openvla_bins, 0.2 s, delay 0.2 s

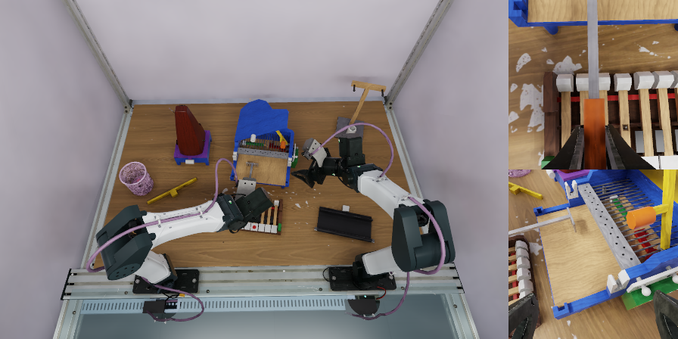R 151 -18 950, -77 -9 63, 46 -76 45, 80. L -29 116 944, 8 -7 99, 99 12 -7, 14. Camera 968, -1 -50 -87

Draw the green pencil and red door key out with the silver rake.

128 128 128 128 128 128 229 129 120 135 129 128 128 0
